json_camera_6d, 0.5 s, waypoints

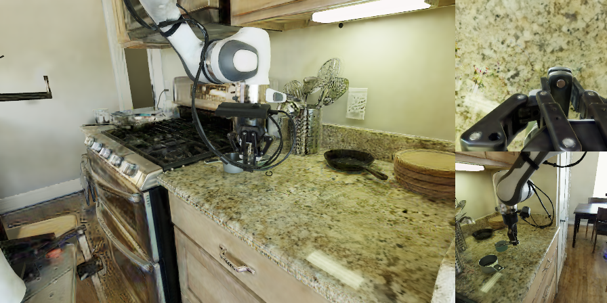R 64 36 724, 0 96 26, -90 -12 43, 26. Camera 341, -4 -95 -32
{"arm": {"position": [0.064, 0.036, 0.724], "rotation": [-0.442, 0.236, -0.865, -0.897, -0.116, 0.427], "gripper": 0.026}}

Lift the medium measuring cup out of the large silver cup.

{"arm": {"position": [0.067, 0.067, 0.731], "rotation": [-0.440, 0.254, -0.861, -0.898, -0.104, 0.428], "gripper": 0.000}}
